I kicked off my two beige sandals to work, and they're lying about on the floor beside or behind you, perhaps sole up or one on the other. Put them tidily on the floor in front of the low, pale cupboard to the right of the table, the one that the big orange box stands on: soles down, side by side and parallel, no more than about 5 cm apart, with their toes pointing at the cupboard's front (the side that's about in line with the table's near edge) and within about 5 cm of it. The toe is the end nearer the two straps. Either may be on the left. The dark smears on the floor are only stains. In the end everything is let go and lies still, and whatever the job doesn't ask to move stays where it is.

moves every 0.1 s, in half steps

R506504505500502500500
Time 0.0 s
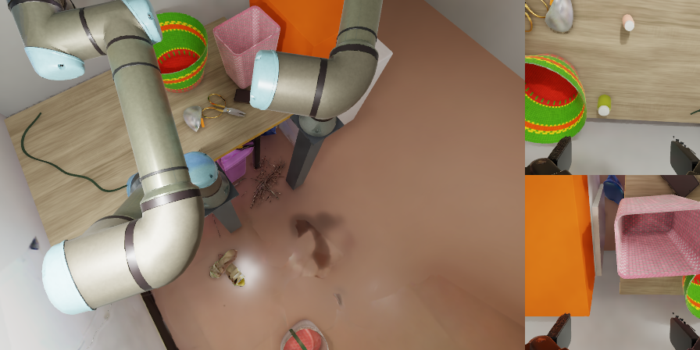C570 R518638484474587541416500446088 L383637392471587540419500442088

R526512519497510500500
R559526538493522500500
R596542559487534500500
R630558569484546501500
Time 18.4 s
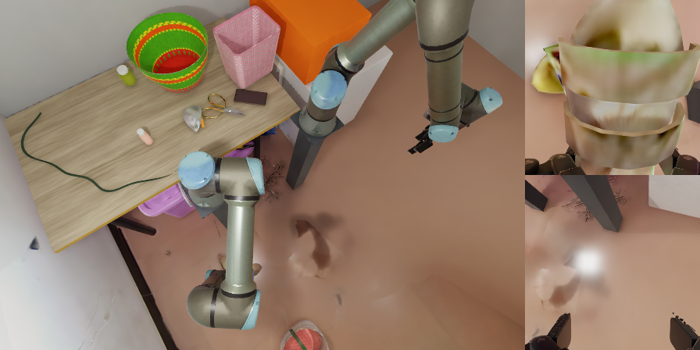C570 R660754372472596493558522578088 L477904246492590542471457586068

L582462496489516529490
L586462499487516528490
L591460505485516527490
L593458512482516524490
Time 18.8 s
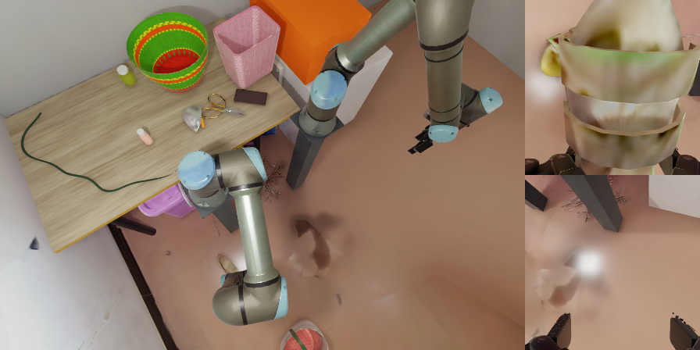C570 R660754372472596493558522578088 L490898246482591537485460591068

L594458517481516523490
L595458523478518523490
L596458529477518521490
L597456537474518518490
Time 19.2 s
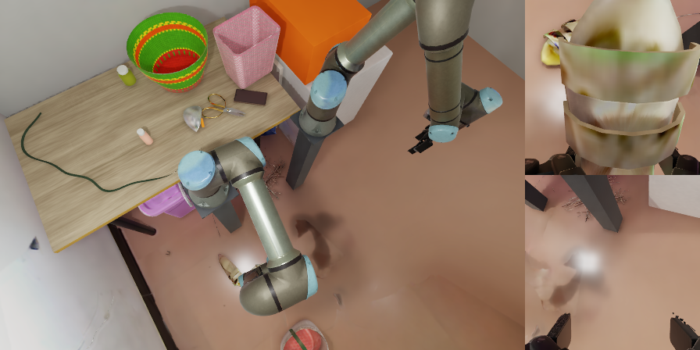C570 R660754372472596493558522578088 L510890251471592526503473596068

L597456544474516515490
L595456550473518513490
L591456555474518511490
L586456561473518510490
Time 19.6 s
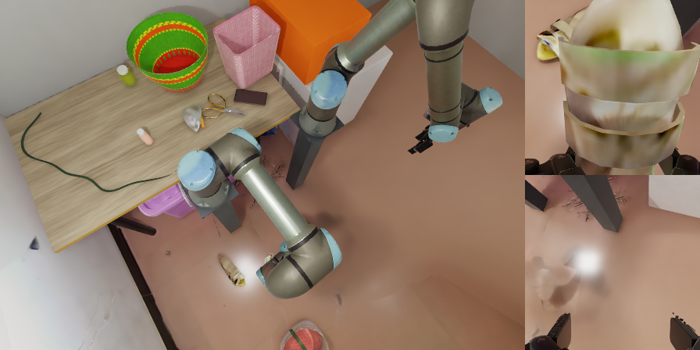C570 R660754372472596493558522578088 L527882261466593514515490598068

L586456566472516507490
L581458572472516504490
L577458574472516501490
L571458580473518500490
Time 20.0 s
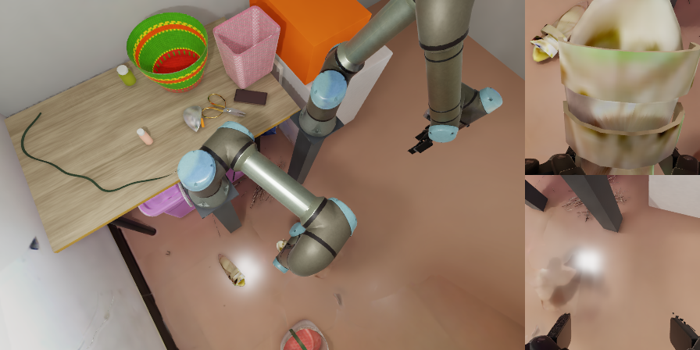C570 R660754372472596493558522578088 L541874274464593502526508596068

L565458580474516498490
L561458582476516495490
L555460583476514495490
L550462584478516493490
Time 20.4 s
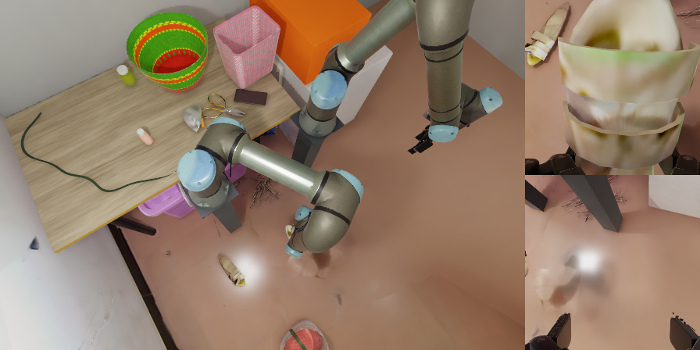C570 R660754372472596493558522578088 L551867290466594491536522591068

L545464583479514492490
L539466581482514491490
L535466581482512491490
L530468577484512491490
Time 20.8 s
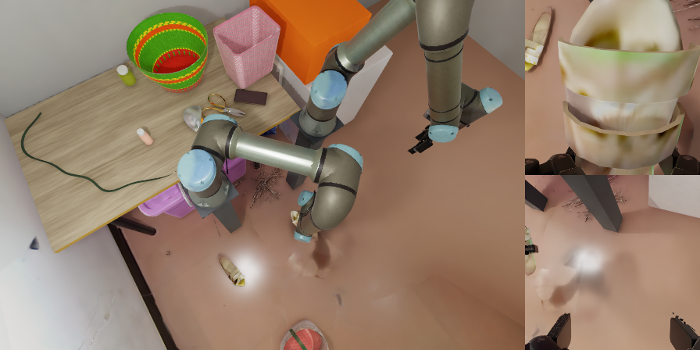C570 R660754372472596493558522578088 L558861304469594482545530584068

L524470575484512491490
L522472568487510490490
L517474565489510492490
L514476558492508491490
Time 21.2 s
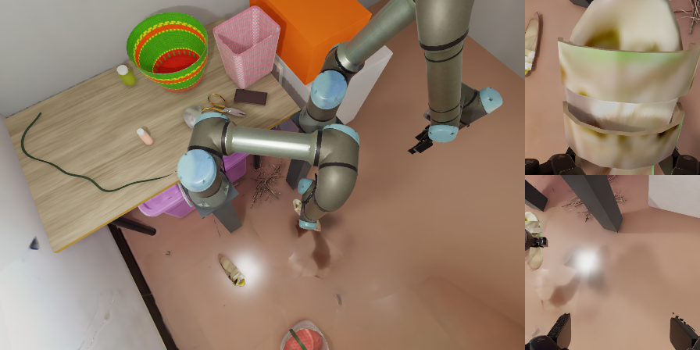C570 R660754372472596493558522578088 L561856317473594477552534578068

L512480551492508491490
L510482544492506491490
L507484538493506492490
L506486529496504495490
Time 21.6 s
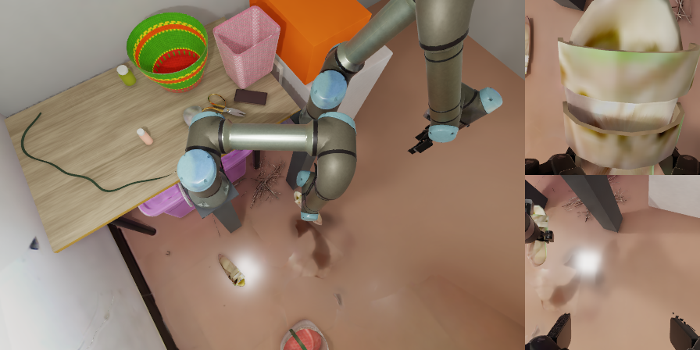C570 R660754372472596493558522578088 L563853325477594474557535574068

L503490522497502498490
L502494514
L502498507
hold
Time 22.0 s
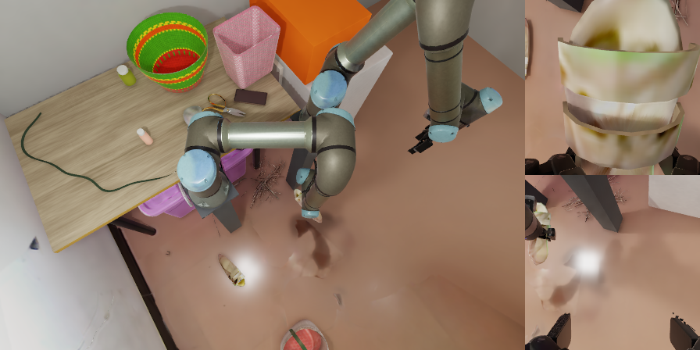C570 R660754372472596494558522578088 L563852327477593473557536574068

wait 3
R497508490500500503500
R494528461500502507500
R489556417499506514500
R476588375499510519500
R454616347499512524500
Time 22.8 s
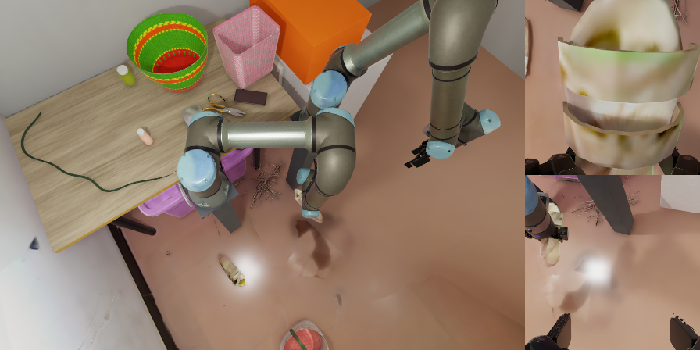C570 R656766356463593495559528576088 L563852327477593473557536574068

R426644328503514530500
R396664324507516535500
R363682332511516536500
R334692355514516535500
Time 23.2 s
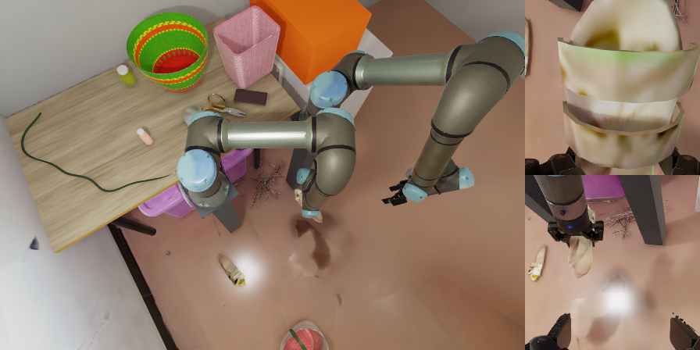C570 R636796325444583503559537571088 L563852327477593473557536574068

R313694387518516533500
R304688422520516530500
R308674457523514527500
R322654488522512521500
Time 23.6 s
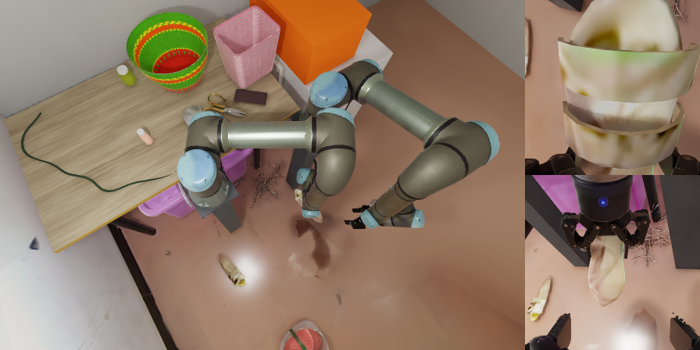C570 R602829311431570519559539570088 L563852327477593473557536574068

R350628508520510517500
R385596517516508512500
R431558516510504507500
R470526507
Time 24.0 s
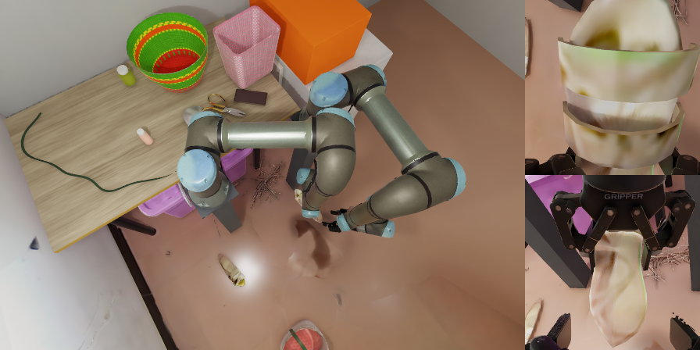C570 R583845314427563528560537571088 L563852327477593473557536574068

R493506502
hold
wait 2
R476520509502500497500
R435554527506500492500
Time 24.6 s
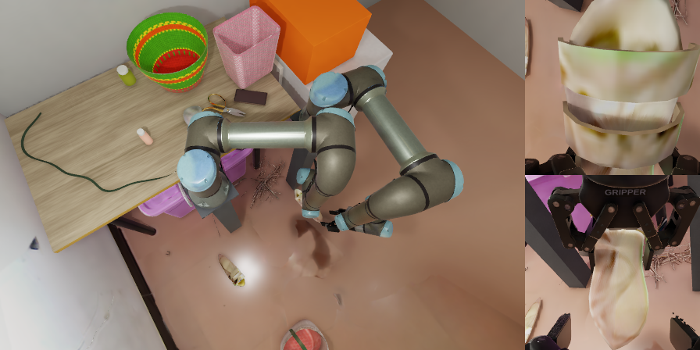C570 R582846314428563528560537571088 L563852327477593473557536574068

R420566538507500490500
R448542526505500494500
R486512509
hold
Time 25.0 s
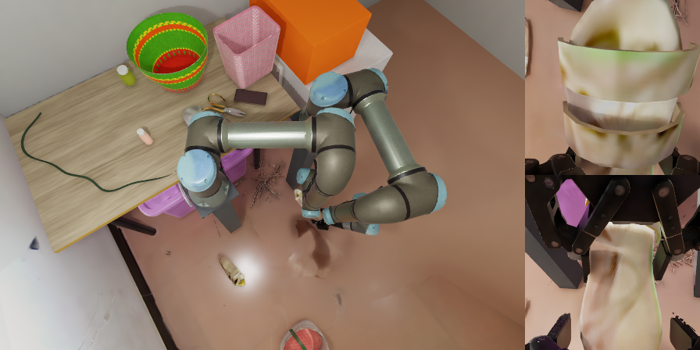C570 R571855319430565530561532572088 L563852327477593473557536574068

hold
hold
R500500500500500500460
R500500500500500500460
R500500500500500500460
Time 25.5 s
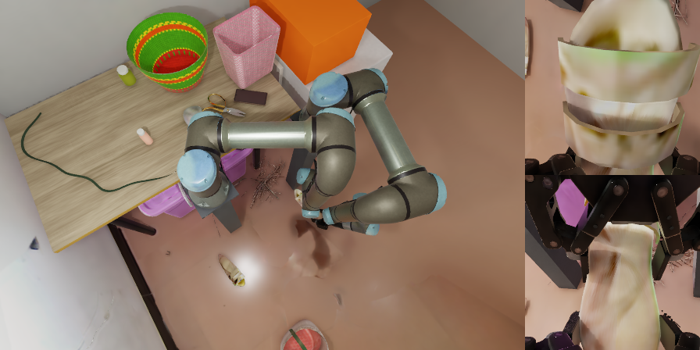C570 R572855319431565530561532572071 L563852327477593473557536574068

R500500500500500500460
R500500500500500500460
R500500500500500500460
R500500500499500502460
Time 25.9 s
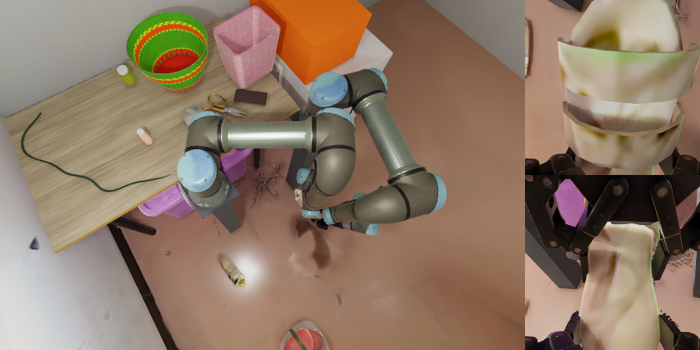C570 R572855319431565530561532572069 L563852327477593473557536574068

hold
hold
hold
hold
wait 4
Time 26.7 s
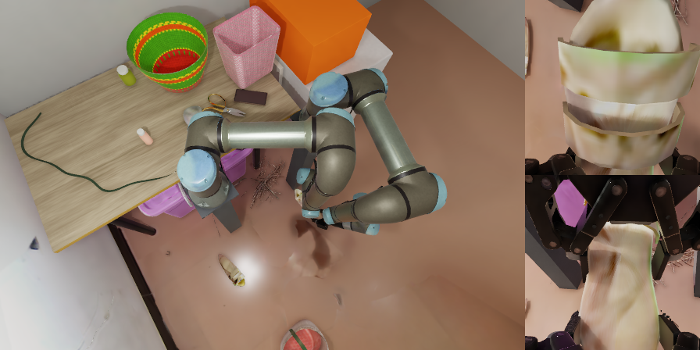C570 R572855319430565530561532572069 L563852327477593473557536574068

L500500500500500500520
L500500500500500500520
L500500500500500500520
L498500499500500500513
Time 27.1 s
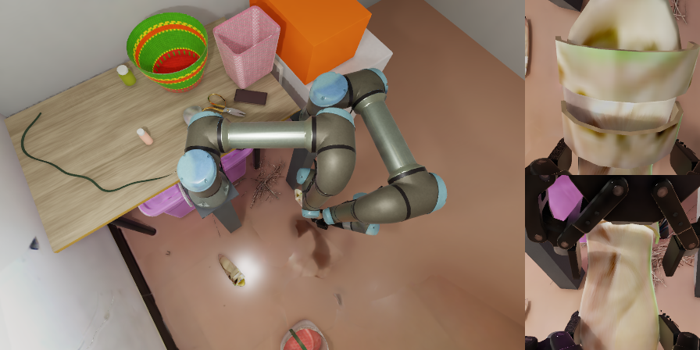C570 R571855319430565530561532572069 L563852327477593473557535574088

hold
hold
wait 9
L508470509
L521416525
